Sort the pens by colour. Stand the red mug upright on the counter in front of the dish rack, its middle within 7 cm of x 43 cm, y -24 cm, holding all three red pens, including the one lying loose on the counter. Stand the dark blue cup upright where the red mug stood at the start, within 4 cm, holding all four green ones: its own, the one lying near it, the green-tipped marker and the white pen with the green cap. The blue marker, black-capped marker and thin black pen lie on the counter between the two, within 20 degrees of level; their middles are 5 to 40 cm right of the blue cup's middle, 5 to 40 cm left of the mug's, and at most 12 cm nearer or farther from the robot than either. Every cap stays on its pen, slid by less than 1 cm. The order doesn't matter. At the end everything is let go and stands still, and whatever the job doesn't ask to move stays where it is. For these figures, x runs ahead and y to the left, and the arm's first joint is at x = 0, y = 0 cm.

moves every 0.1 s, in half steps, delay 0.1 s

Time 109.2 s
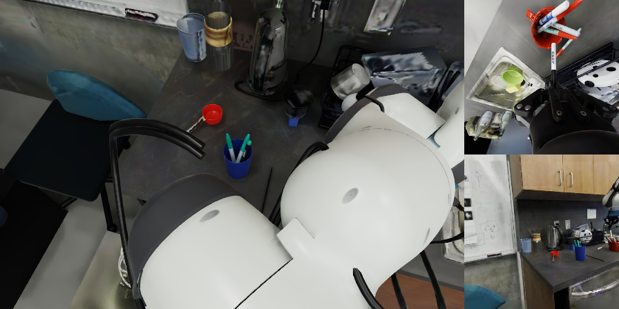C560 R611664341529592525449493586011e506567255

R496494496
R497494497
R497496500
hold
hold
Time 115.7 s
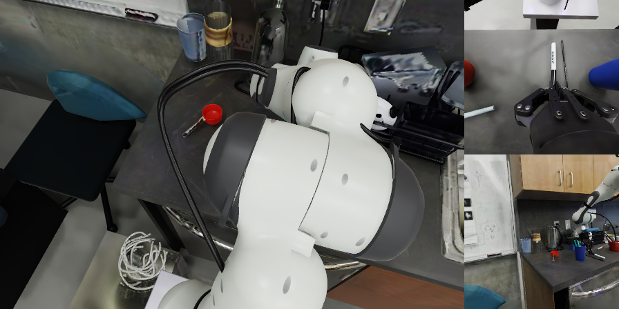C560 R536708353484589457406499534011e522580286

hold
hold
hold
hold
hold
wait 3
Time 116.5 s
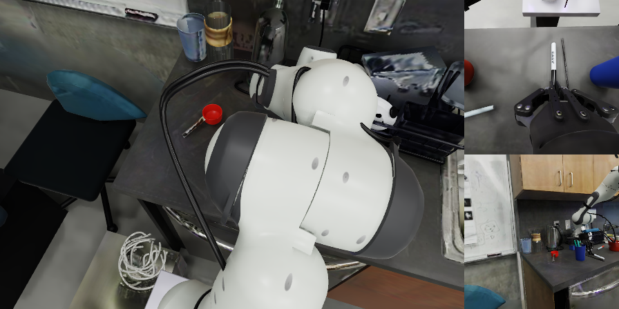C560 R536709354484589457406500534011e522580286

R500498497500500500515
R500498497500500500515
R500498497500500500515
R500498497500500500506
hold
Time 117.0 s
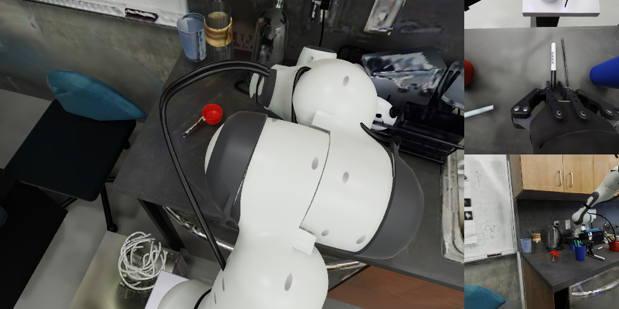C560 R536709354484589457406500534026e522580286

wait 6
R500464497
R500428497
R513406491503500495500
R526398487508500491500
R541410480517502480500
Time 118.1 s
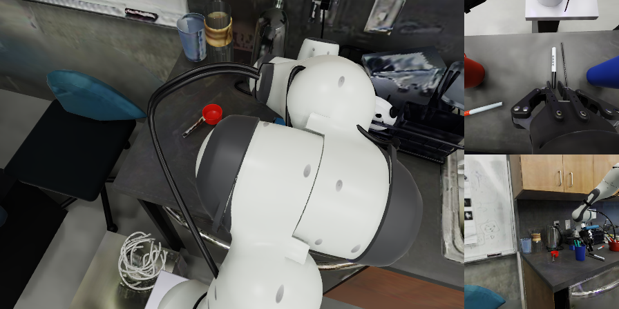C560 R538699354488590458406503535026e518577281

R554428468523502472500
R568444456529502463500
R576454451532502458500
R553470458525502467500
R553472458523502466500
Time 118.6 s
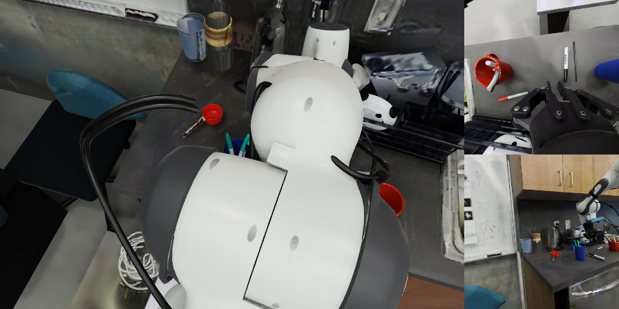C560 R549688351504596471408515537026e509570269

R560470462526502463500
R548480470522502470500
R556474466523504469500
R563468465528504465500
R550474472523502472500
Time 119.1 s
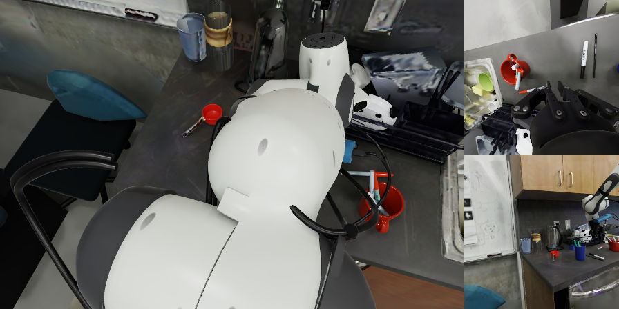C560 R561681345525596485414529542026e499567257

R550474469523502472500
R547474472521502473500
R548474473521502473500
R534482478517500480500
R529484482514500482500
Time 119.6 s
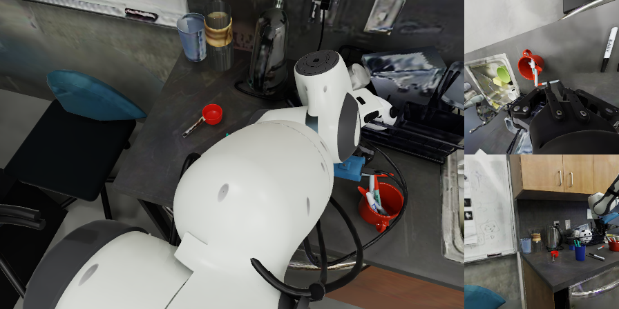C560 R570676341541591496420538547026e492567250

R525486486514500485500
R526488487514500485500
R523490487512500487500
R520492490511500488500
R519492491509500489500
